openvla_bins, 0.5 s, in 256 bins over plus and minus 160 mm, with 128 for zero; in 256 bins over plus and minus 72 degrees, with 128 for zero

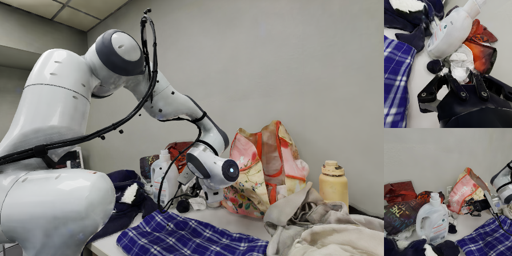R 11 263 872, -32 38 86, 51 -70 50, 45. Camera 432, -5 -100 -2

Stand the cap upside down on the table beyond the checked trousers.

141 161 119 109 147 153 14
